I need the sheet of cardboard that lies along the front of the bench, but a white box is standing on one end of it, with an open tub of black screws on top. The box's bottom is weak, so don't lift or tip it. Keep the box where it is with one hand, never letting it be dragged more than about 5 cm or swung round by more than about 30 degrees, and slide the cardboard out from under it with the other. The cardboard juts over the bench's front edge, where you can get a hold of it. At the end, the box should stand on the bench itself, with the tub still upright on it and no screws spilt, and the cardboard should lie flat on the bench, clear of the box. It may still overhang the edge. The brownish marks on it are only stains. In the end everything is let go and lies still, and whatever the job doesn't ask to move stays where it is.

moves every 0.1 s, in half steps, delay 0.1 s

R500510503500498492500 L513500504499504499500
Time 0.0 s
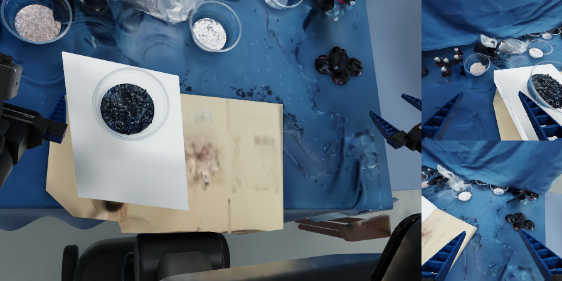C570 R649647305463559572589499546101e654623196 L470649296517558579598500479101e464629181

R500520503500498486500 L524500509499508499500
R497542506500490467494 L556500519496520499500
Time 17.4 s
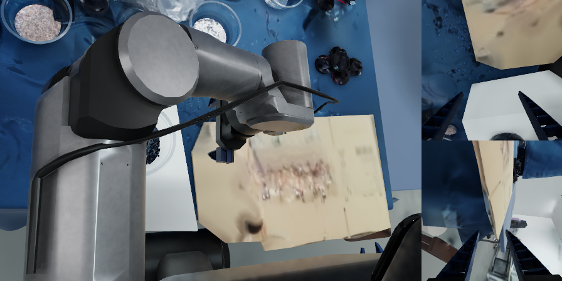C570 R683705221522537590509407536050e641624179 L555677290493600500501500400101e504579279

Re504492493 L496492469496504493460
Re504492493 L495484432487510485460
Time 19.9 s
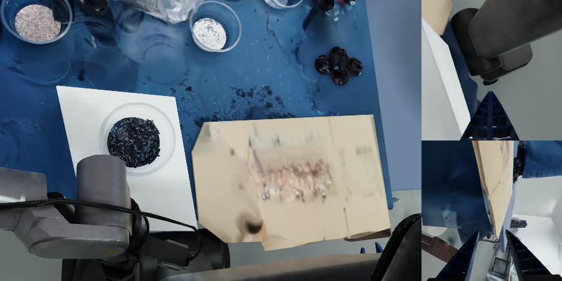C570 R683705221523537590509407536050e641624179 L518684224526590465472472408000e444589249

Re504492493 L508502535
Re504492493 L502500532
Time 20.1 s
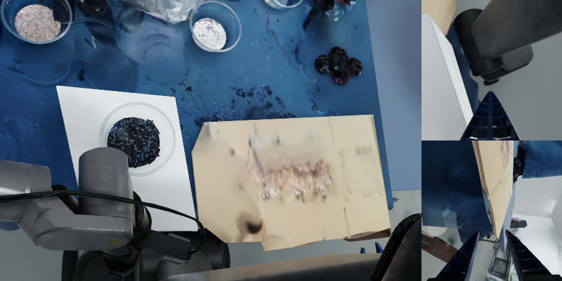C570 R683705221523537590509407536050e641624179 L518684226526590465472472408000e445589250

Re504492493 L497500538
Re504492493 L496502548
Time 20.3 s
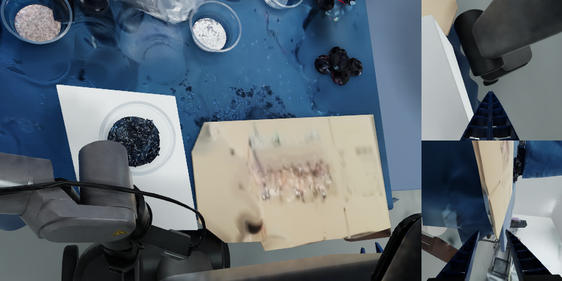C570 R683705221523537590509407536050e641624179 L519684227526589463472471409000e445589251

Re504492493 L492504553
Re504492493 L492504555
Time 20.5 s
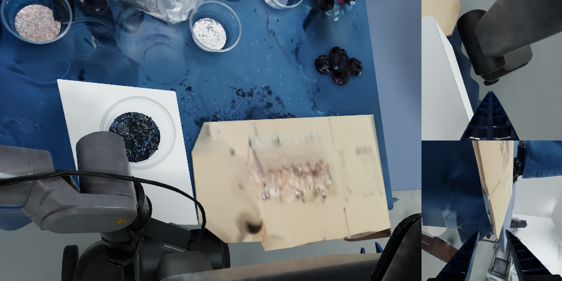C570 R683705221523537590509407536050e641624179 L518684230526589463471471409000e446588252

Re504492493 L492504550
L500500500500500500500
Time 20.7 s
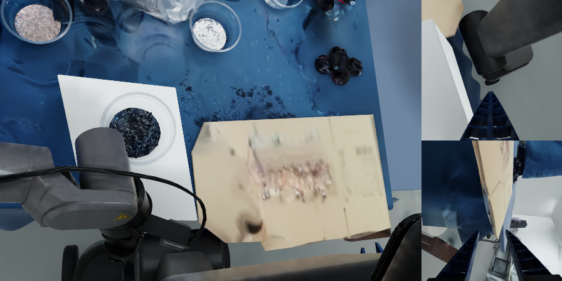C570 R683705221523537590509407536050e641624179 L518683232526589463471471409000e446587252

L500500500500500500500
L502504486
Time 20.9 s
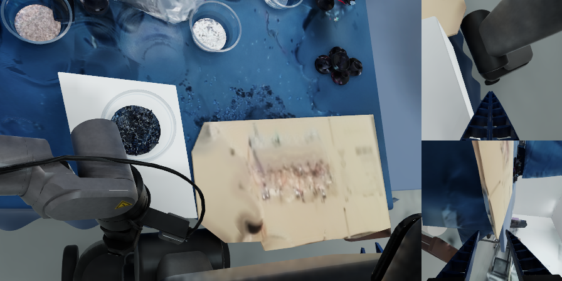C570 R683705221523537590509407536050e641624179 L518683233526589463471470409000e446587252

L502502486
L503500491
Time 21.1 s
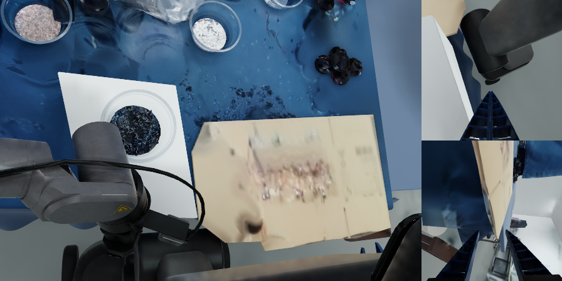C570 R683705221523537590509407536050e641624179 L518684233526589463471471409000e446587252

Re504492493
Re504492493
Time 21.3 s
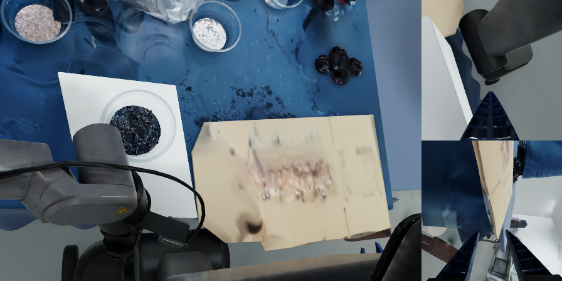C570 R683705221523537590509407536050e641624179 L518684232526589463471471409000e446587252

Re504492493 L501488484
Re504492493 L501476473
Re504492493 L494444475500500500515
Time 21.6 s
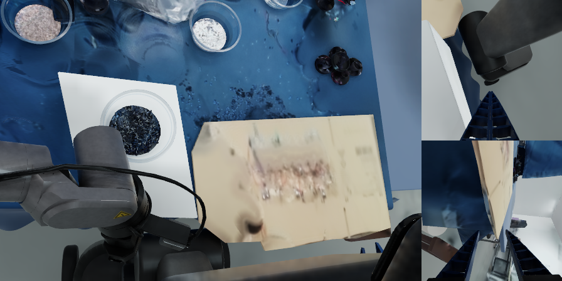C570 R683705221523537590509407536050e641624179 L518682230527589463471470409000e445586252

Re504492493 L488418483500500500515
Re504492493 L487416502503500500540
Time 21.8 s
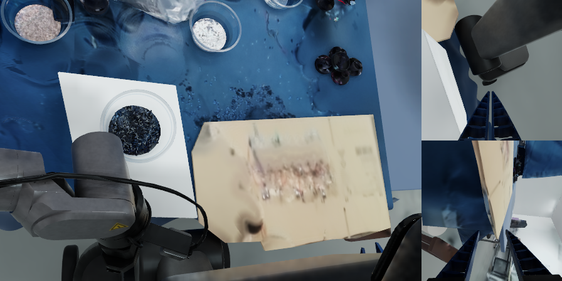C570 R683705221523537590509407536050e641624179 L517675227526589462471469409008e443582250

Re504492493 L486422512503502500540
Re504492493 L493456510503502500533
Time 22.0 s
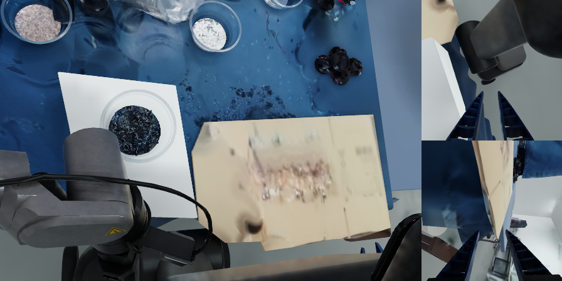C570 R683705221523537590509407536050e641624179 L516669227527589462471470409026e441577248

Re504492493 L499488507503500500515e494498492
Re504492493 L499500501500500500505e497508494
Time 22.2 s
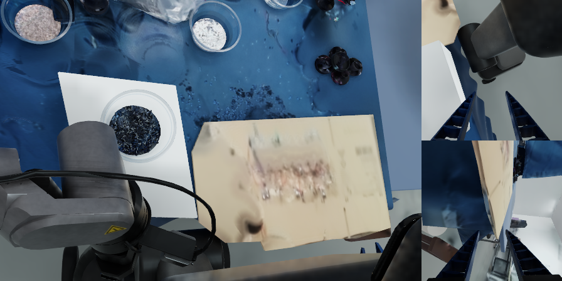C570 R683705221523537590509407536050e641624179 L515663228526589463470471409056e440573246

Re504492493
Re504492493
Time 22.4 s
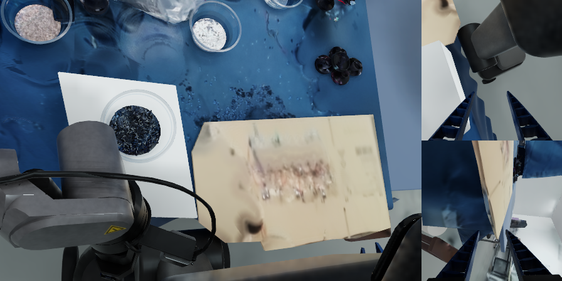C570 R683705221523537590509407536050e641624179 L515663228526589463470471409059e440573245

Re504492493
Re504492493
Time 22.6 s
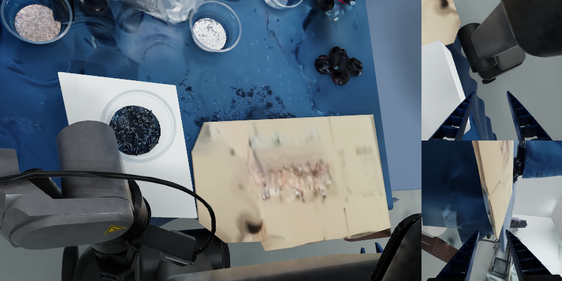C570 R683705221523537590509407536050e641624179 L515663228526589462470470409059e440574245

Re504492493
Re504492493
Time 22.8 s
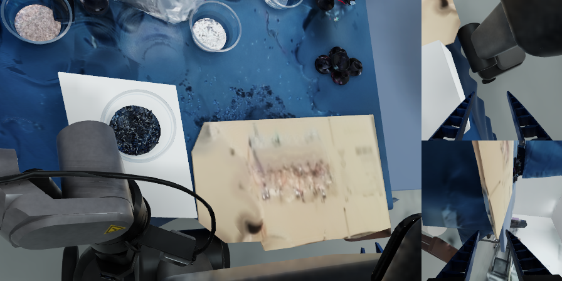C570 R683705221523537590509407536050e641624179 L515663228526589462470470409059e440573245

Re504492493
Re504492493
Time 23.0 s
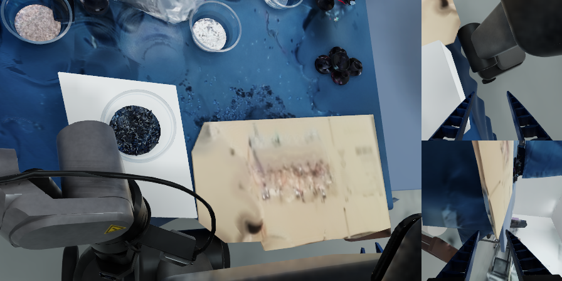C570 R683705221523537590509407536050e641624179 L515663228526589463470470409059e440573245

Re504492493
Re504492493
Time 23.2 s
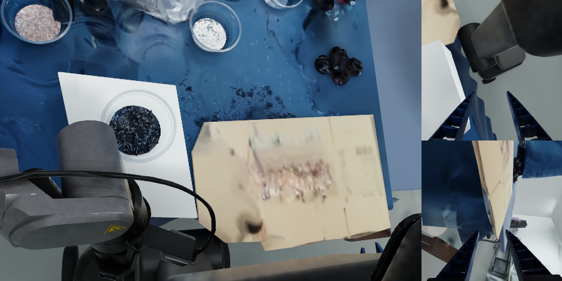C570 R683705221523537590509407536050e641624179 L515663228526589462470470409059e440574245

Re504492493
Re504492493
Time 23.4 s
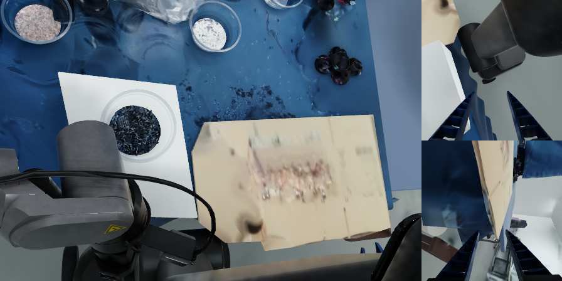C570 R683705221523537590509407536050e641624179 L515663228526589462470470409059e440574245

Re504492493
Re504492493
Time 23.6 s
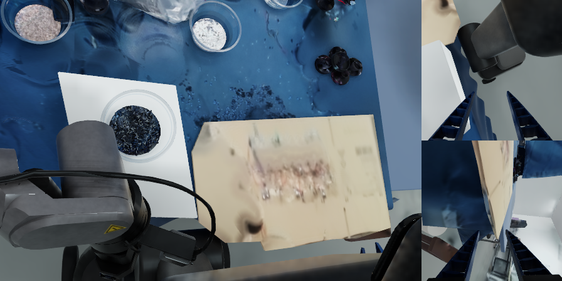C570 R683705221523537590509407536050e641624179 L515663228526589462470470409059e440574245

done
